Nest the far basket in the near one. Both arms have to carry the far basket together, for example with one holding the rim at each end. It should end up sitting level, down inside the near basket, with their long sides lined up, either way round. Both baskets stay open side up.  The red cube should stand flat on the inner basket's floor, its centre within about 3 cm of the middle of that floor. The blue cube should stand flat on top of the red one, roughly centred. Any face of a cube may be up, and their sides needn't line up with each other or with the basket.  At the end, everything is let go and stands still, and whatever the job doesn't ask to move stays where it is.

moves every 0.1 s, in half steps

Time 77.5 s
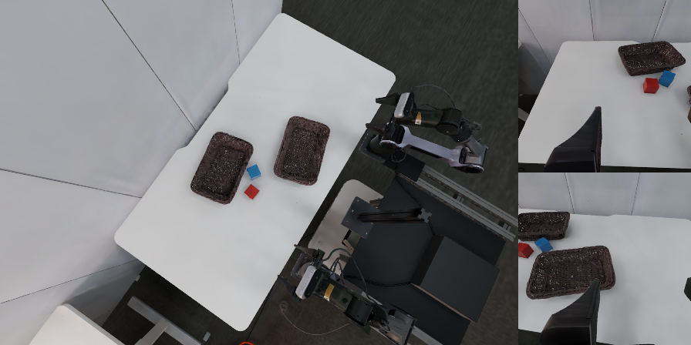C579 R602717350423551537543500590100 L521711221424549543548498587099

R478506506497500499500 L485506509500500496500
R457512510495498496500 L469512519498500492500
R432516515492496495494 L449518528498500489494
R419516517491496496494 L440520536500500488494
R423512516492498498500 L445516533501500490500
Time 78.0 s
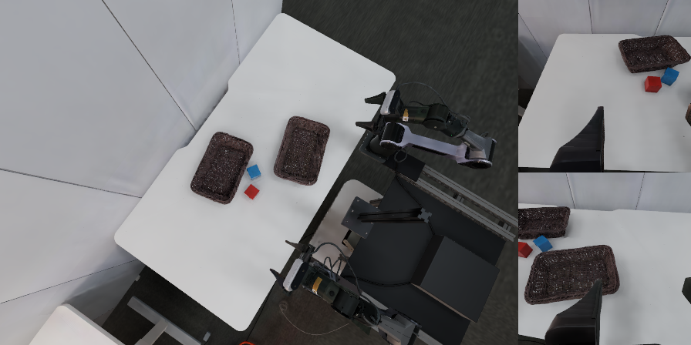C579 R594720352425556534542502591095 L515714225428555542548497587094

R421512513493496500495 L444516534499498491500
R418514515493496497495 L442516535500498488500
R412516513493496497500 L439518539500500488500
R436510511 L457512529500500493500
R435508509497500499495 L456508531503502493491
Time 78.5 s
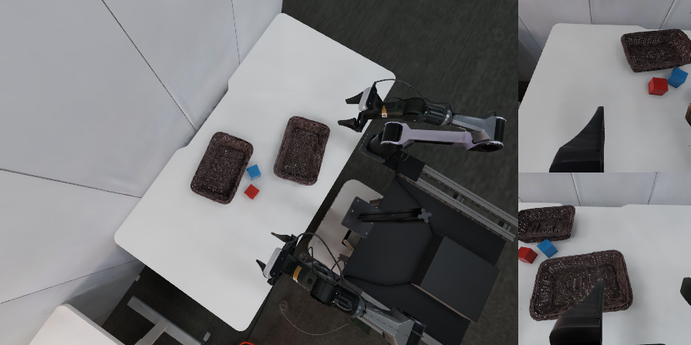C579 R578724354426561527540508591090 L504719231433563539547496588092

R427510511496498498495 L450510537502500492491
R413510511493496497500 L439512542501500490500
R435498509 L455502530503498493500
R434498507497498502495 L455502530501500495500
R426504505497498499495 L450506537502500492500
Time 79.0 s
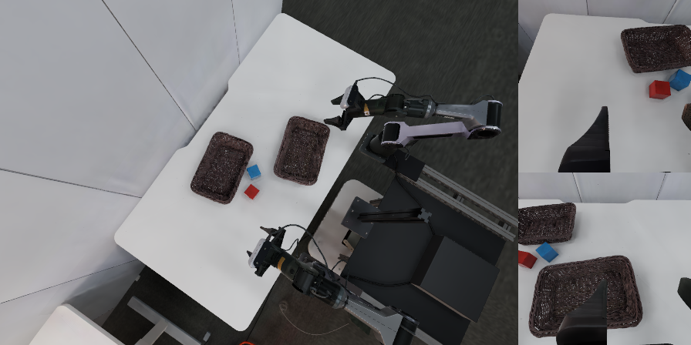C579 R567727355428565524540510591084 L496723236438568538547493588085

R413510506495496499500 L440510544501500490500
R435502504 L454504532501498495500
R434502503497494499495 L455506534501498495492
R424506502496496498495 L453510538500498493492
R409510501493496497500 L442512542499498491500
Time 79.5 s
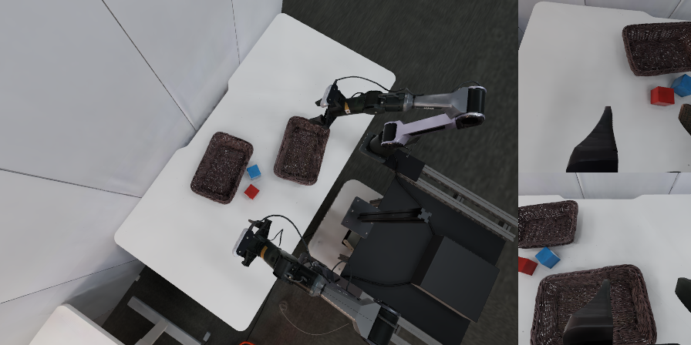C579 R551732356432571519539513591078 L485727244445575536545491589078

R434504500 L456508531500500493500
R435504497496496500495 L457506533500500493495
R426508494496496498495 L450510537499500491495
R410512494495496496500 L443514544498498489500
R434506496 L461510533500498493500
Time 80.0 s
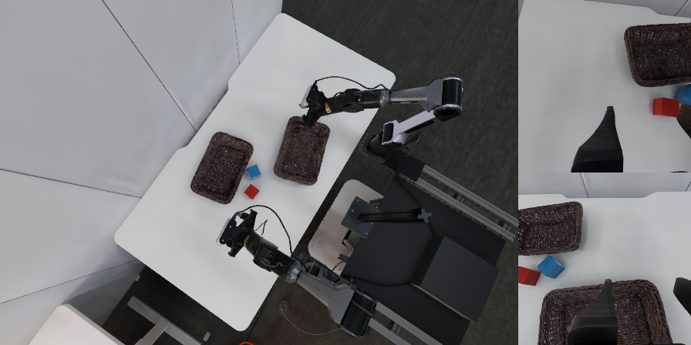C579 R537735356434574515539516591074 L475731250449579534544490589073

R436506494496496498495 L464512533499498491495
R429510491495496496495 L459516537498498489495
R416516488493496492500 L449518543496498486500
R442512489494496494500 L465512531498498489500
R442514489494496494495 L467514530498500489500
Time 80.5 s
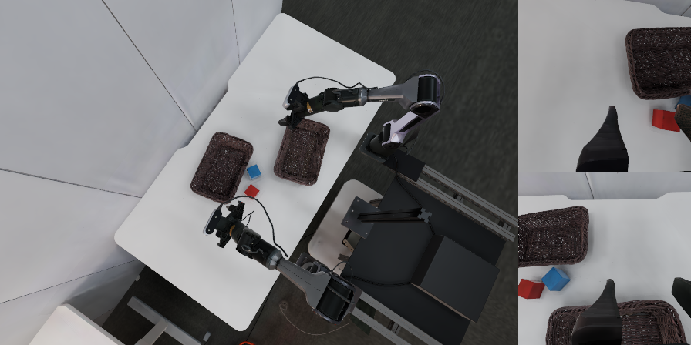C579 R523738355437576512538518591069 L466734257455583532542489590069

R433514487496496493495 L462520534497500488500
R420518483495496491500 L453524542494500487500
R445512487496496493500 L468516531497498490500
R445516487496496493495 L469518530497498490492
R436520483493496492495 L464522533495498489492
